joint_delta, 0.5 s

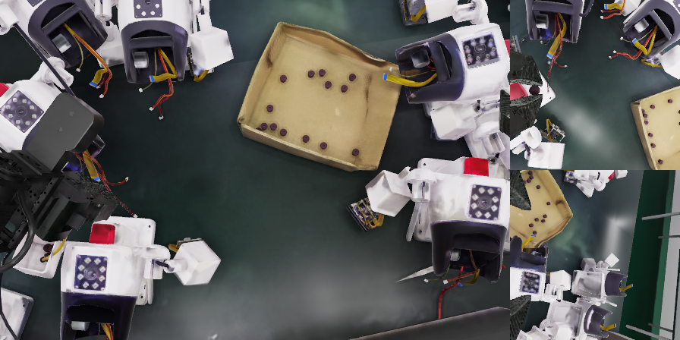R joints 19 -9 -26 -154 18 72 58, 378 -329 356, 78 22 -58, 28 -96 1, 95. L joints -46 72 -53 -128 91 73 19, 333 231 247, 19 -22 -96, -73 -68 1, 11. Camera 169 44 996, 21 -4 -98, -16 -99 0

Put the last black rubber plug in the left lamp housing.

L545660482430332395300496
